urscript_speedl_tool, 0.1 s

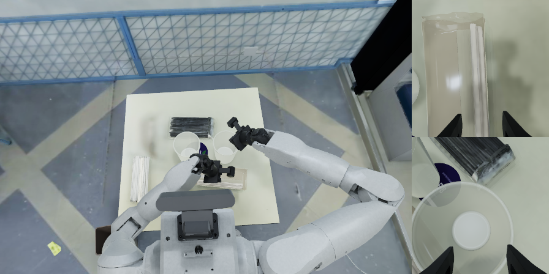R 119 1147 507, -42 82 39, 69 0 72, 45. L 49 1221 335, 41 91 -7, -15 -1 -99, 34. Camera 1386, -1 91 41, 100 1 0

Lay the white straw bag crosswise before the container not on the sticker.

speedl(in_tool([0.000, 0.000, 0.000, 0.00, 0.00, 0.00]), a=5) # right
rq_move(126) # right
speedl(in_tool([0.000, 0.000, 0.000, 0.00, 0.00, 0.00]), a=5) # left
rq_move(157) # left
